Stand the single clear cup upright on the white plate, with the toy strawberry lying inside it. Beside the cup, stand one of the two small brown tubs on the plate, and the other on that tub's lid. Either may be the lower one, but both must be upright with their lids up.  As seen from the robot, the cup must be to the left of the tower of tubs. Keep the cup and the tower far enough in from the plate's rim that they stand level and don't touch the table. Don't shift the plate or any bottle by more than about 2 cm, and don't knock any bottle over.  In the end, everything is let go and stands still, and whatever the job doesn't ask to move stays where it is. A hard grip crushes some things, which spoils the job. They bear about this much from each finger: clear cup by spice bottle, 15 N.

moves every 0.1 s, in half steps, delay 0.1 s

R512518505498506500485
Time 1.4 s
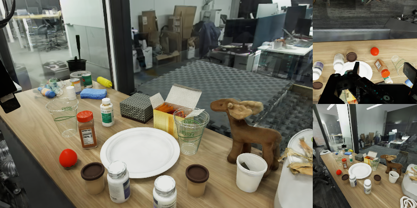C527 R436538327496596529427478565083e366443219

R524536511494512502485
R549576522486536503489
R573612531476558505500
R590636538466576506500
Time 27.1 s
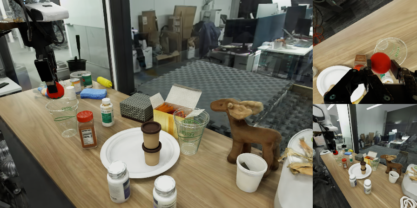C527 R425557388503600502470498595039e398440280

R492534550494502506490
R497522526494502504490
R499508514494500504490
R500498510
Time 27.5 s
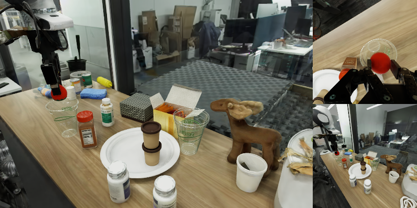C527 R424562394501600501471499596039e401444287

R498494506
R498494504
R496496502
R496498504
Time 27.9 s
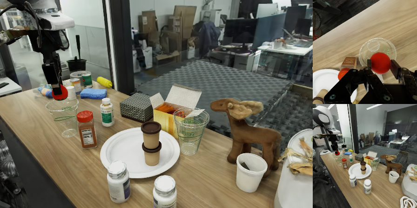C527 R424561394501600500471500596039e401444288

R496500504
hold
hold
hold
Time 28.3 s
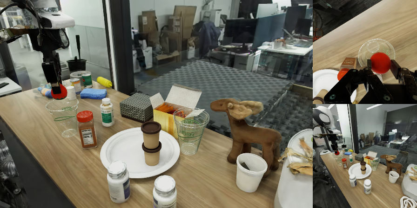C527 R424561395500600499471501596039e401445288

hold
hold
hold
hold
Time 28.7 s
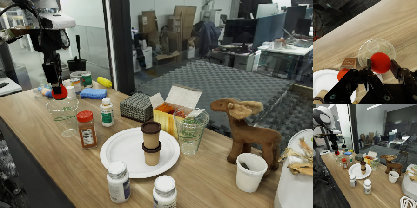C527 R424561395500600499471501596039e402445289

R502518498
R504536496
R504564496
R504584498
R504588500
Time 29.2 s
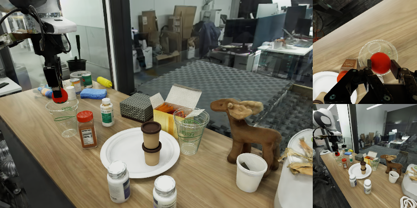C527 R424567394499600498471502596039e403447291

R506580500
R506562500504502496490
R506546500504502496490
R504534500504502496490
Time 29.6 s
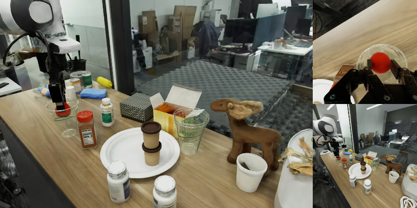C527 R424578394498600497471502596039e405450295

R504526500504502496490
R504520500504502496490
R504518500504500494490
R504514498504500494490
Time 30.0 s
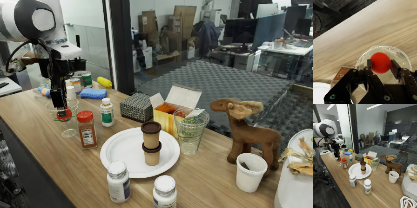C527 R424580394498600497471502596039e406451296

R504510498504500496490
R502508498504502496490
R502506498504502496490
R502506498504502496490
R502506498504502496490
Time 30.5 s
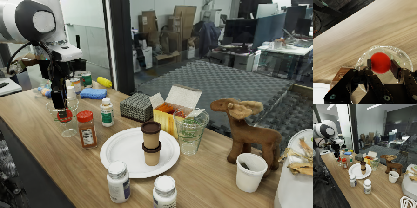C527 R424581394499600498471502596039e406451297

R502504498
hold
hold
R500496498
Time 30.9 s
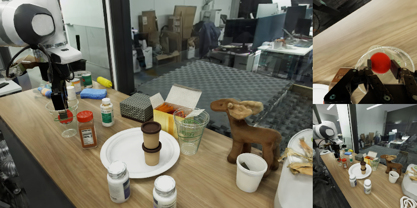C527 R424582394500600499472501596039e405451297

R500494496
R500494496
R500494496
R500496498
hold
